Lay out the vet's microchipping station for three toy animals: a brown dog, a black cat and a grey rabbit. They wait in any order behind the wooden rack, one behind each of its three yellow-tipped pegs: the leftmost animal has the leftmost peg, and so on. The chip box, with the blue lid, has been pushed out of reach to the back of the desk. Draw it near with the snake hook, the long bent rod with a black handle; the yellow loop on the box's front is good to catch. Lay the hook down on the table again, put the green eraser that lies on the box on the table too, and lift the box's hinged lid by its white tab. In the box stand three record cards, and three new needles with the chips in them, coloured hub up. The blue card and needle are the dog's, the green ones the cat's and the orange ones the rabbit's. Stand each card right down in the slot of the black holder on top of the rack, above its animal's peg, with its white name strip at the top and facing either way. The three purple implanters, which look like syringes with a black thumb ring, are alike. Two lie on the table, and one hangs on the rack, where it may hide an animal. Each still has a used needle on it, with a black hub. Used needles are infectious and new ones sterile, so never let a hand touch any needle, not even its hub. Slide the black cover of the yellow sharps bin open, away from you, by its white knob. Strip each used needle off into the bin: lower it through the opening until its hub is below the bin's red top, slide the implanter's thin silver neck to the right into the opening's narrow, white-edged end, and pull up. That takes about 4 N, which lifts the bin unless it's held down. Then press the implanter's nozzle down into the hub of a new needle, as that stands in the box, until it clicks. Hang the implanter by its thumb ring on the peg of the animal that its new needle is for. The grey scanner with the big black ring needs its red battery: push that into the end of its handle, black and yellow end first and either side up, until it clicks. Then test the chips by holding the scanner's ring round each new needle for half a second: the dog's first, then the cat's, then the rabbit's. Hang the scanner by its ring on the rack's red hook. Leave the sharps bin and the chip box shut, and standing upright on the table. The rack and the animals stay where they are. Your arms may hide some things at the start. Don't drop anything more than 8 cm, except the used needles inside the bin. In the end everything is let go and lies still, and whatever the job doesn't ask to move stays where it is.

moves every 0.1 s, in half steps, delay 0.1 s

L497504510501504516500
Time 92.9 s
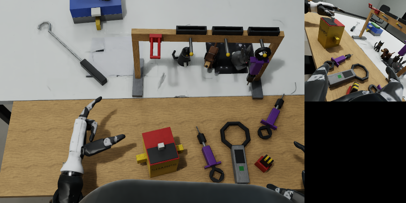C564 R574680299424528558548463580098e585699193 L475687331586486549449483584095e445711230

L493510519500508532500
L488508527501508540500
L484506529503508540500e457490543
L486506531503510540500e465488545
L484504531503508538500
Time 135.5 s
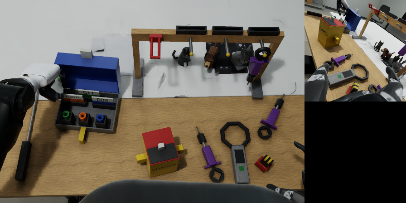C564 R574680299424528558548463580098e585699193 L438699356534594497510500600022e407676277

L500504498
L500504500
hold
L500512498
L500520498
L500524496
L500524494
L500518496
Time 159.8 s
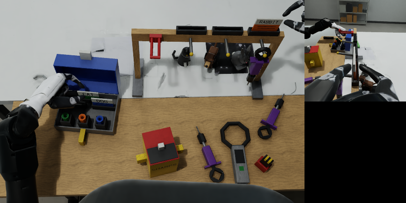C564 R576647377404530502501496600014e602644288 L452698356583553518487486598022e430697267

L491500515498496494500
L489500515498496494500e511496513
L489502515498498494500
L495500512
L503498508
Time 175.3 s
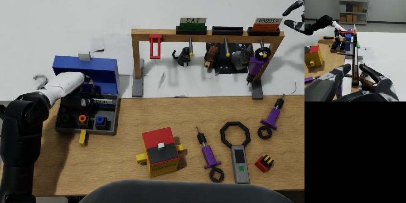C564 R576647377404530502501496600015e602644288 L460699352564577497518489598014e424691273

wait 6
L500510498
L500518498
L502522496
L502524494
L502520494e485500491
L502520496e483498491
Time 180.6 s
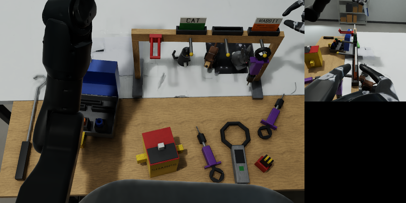C564 R576647377404530502501496600016e602644288 L488630390565568534494459591003e458650307

L589474516498506498500
L601476507496508500500
L592478504496506500500
L590478500496504500500e570452493
L560482498e556466492
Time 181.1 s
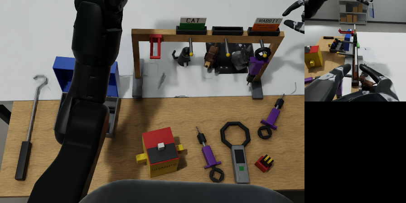C564 R576647377404530502501496600016e602644288 L505629393566569529496465594003e470642307

L569486487496508500500
L575496485492508503500
L581500484490506503500
L581502476490506503500
L578504469490506503500
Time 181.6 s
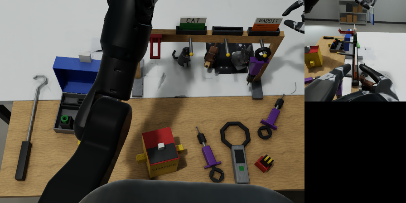C564 R576647377404530502501496600016e602644288 L521631390567572519501473596003e481636305

L574508467488506503500e555480480
L567516461488506505500e553490478
L567516457490508503500
L556516462492506503500
L540514471494502502500
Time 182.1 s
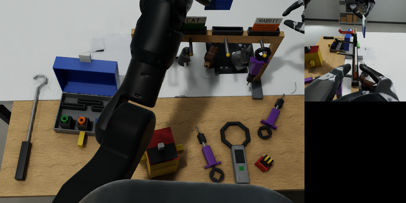C564 R576647377404530502501496600016e602644288 L535637381566575508506484598003e489634302

L523506482
L517506487500500502500
L513510489498500502500
L509516491
L508514493e521508487
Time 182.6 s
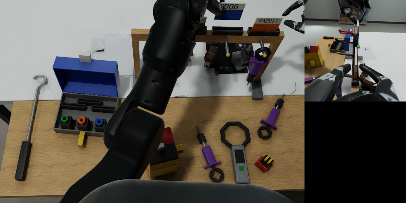C564 R576647377404530502501496600016e602644288 L539639378565576506507486599003e493636300

L508512493500500500500e521508487
L517508487
L515508487498504500500
L508508493
L504502498
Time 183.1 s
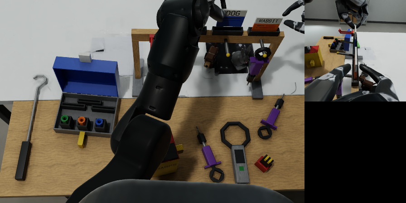C564 R576647377404530502501496600016e602644288 L541642377565576505507487599003e495638298

hold
hold
L500496500
hold
hold
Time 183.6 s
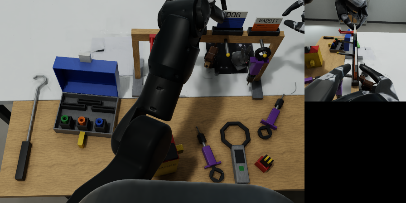C564 R576647377404530502501496600016e602644288 L541643376565576505507487599003e496638298

hold
hold
L498500504496498500500
L497506508494498498500
L497508508490498499500
L497504510492496499500
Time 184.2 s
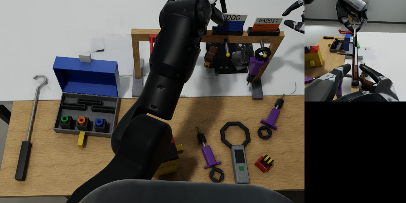C564 R576647377404530502501496600016e602644288 L541645377565576502507492599003e496637298

L497498508
L498498502
L500502500
L502508498
L502510498
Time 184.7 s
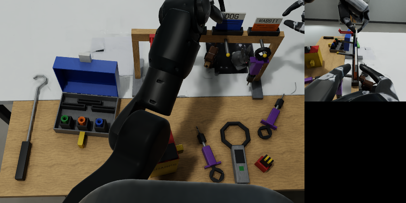C564 R576647377404530502501496600016e602644288 L541645378564576502506493600003e495635299

L502516498
L502518498
L500522498e512508493
L500524498e511508491
L506516496
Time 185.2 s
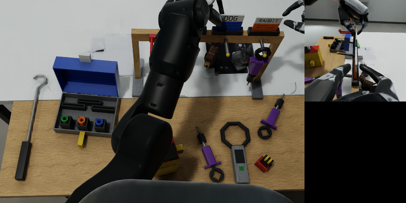C564 R576647377404530502501496600016e602644288 L540648378564576502505493600003e496637298

L504508498
L502506498
L502506498
L502506498
L502506500
L500504500
L500504498
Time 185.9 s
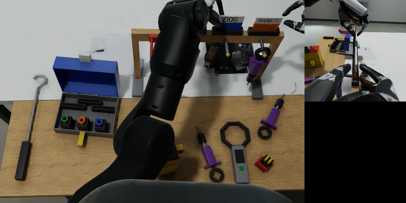C564 R576647377404530502501496600016e603644287 L541648378565576503505492600003e497637297

L500504498
L500504498
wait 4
R491478481505500492500 L500502500498502500520
R481454463511498485500 L500502500498502500520
R480444449515496479500 L500502500498500500512
R494468468509498487500 L500492502502500500505
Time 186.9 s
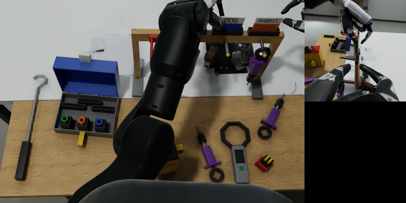C564 R573639372407536503499490600016e608645283 L541650377565576501506494600013e496637298

R491466457515498483505 L486462503
R484450437520496477505 L474434504
R475446424526492472505 L474438506512504505506
R483452431526494476500 L485446509525512510506
R488474447519494483500 L492472505521512513505
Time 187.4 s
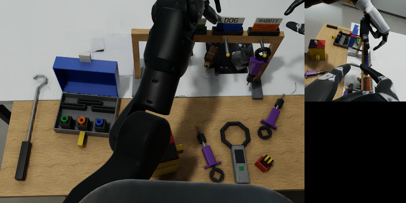C564 R568627358414551507491473596018e617644275 L538642377562578502511489599016e495635299

R486482447519494485505e534488464 L494482500519512515506
R482480441525492482500e535488457 L492484499523514518506
R487486451521492485500 L494484500519512513505
R484492449523490486500 L496488500519512515507
R480494441529490486500 L496488498525516518506
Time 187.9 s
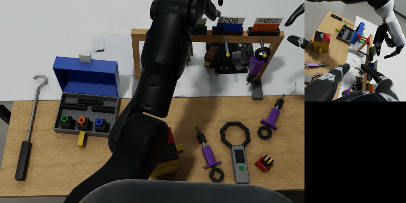C564 R564622346420559511481458589020e623643267 L537640376552585506525478594020e494638299

R485498457519492491500 L496488498519510513505
R485502457522492492505 L494490498519508513506
R478500449529490490505e518510465 L496488498525512518506
R468504436535486490505e517516461 L498488494530516522508
R468510438536488492500 L501492492530516522507e472528508
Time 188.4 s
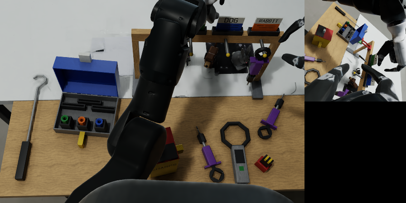C564 R558620333424562520469439573022e626646260 L536638375539590517541466585025e493643299

R466516442534490492505 L503496492530516524508e467530510
R464518442536490494505 L496500494530514524506
R460518445536490494505 L494500494530514524507
R458522447536490496500 L503500490530516524506
R457526451536492496505 L505500488530516524508e461520513
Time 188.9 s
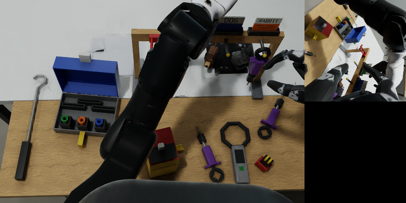C564 R549623320426558535460421546025e627654254 L539639372524591534560459568031e487649300

R455530455536494496500 L505500488530514522506e453516517
R453534457536494494505 L496500494530512524506
R453534459536496494500 L496502494530512524505
R453540463536498492505 L503502490530514524500
R453544463536500492500 L507502487530514524500e455500515
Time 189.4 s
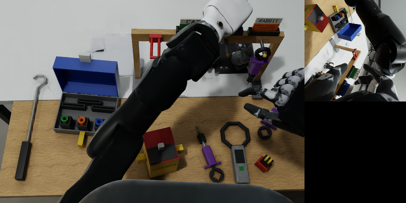C564 R539629312430549553452414517029e622666252 L541640368511584553576459550035e480653302

R454548469533500490505 L503502488528514524500e447490520
R454552471531502488500 L494496494530514526500
R456556477529504484500 L492492499532514524500
R458558479529504482500e485526487 L498494494532514526500
R461562487529504480500e491514491 L499496492530514526500e453470519
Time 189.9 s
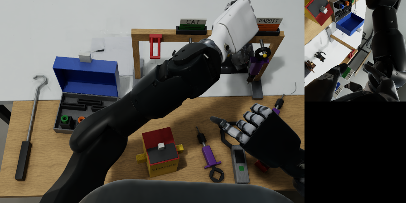C564 R528641307439539569440420493031e615677249 L542642366502571570590468531035e472652304

R463566491526506476500 L499492492528516524500e447460522
R468568494522508474500 L490482503521508515500
R468566494520506475500 L490474507512502503500
R468568494520504471500e494502504 L500484500e483468511
R468566496520504469500e499494512 L504488498e483464511
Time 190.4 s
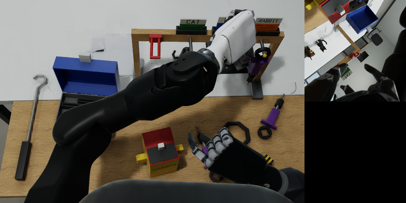C564 R521657306454535582422440482031e611681248 L542644365499564577594475522035e465648307

R468562500518504467500 L500480500
R470558504518504467500 L500478502
R468558502516502465500 L504490498
R470556502514502467500e493482541 L502500498e488470507
R480534501509500479500e505472538 Le486468507
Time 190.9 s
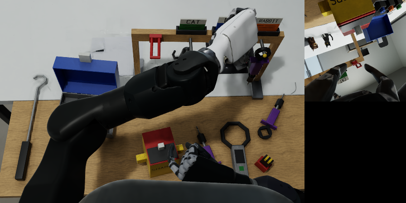C564 R514672307468533589408468478031e609681253 L542643365500563578594475521035e463645308

R480528501507498479500 L496494502
R484528505508500475500 L498494502
R482530503508500477500e493476541
R486516501505500488500e499472538 L502504498
R488512501505498488500 L500504498
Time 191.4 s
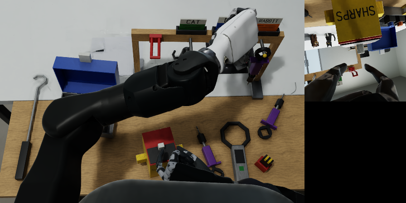C564 R510679307473534590404485477031e608677261 L542641365499561579594475521035e462641309

R490514503505498486500 Le494482502
R490514503503500486500 Le494482504
R490512501503500488500e495472536 L498496502
R488510499503498490500e495468538
R488510501505498490500
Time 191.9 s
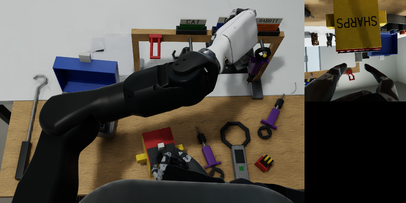C564 R507682307476534591403495476031e607673267 L541642365499562579595475521035e461640309

R492508505505500490500
R496506502502500494500e495484520
Re499484514
hold
hold
